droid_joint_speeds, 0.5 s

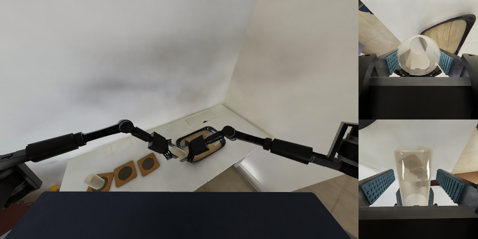R joints -28 54 -76 125 47 98, 453 -6 199, -6 76 -64, -100 -9 0, 83. L joints 17 49 -91 75 -48 46, 452 23 234, 6 -64 -76, 100 10 0, 64. Torso joints 351. Base. Camera 109 -2 844, 74 0 -68, 0 -100 0

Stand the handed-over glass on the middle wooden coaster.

[0.20, -0.25, -0.13, -0.13, 0.19, -0.28, 0.00, -0.05, -0.40, -0.22, -0.01, -0.21, 0.12, 0.30, 0.000, 0.000, 0.000, 0.000]
